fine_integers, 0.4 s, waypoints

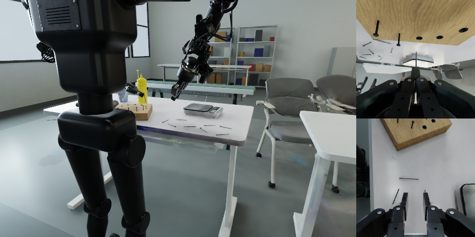R 284 -195 137, 23 50 -83, 97 -9 21, 26. L 336 31 119, 42 -72 -56, 85 52 -2, 1. Camera -575 -596 339, 87 39 -31, 41 -91 0
28446,-19496,13732,-20279,-19609,-7899,2579,33600,3132,11939,10761,19478,-6058,131

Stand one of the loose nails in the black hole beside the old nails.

27078,-31078,11732,-19117,-22944,-5786,2610,33682,2950,9739,11140,19209,-5941,0
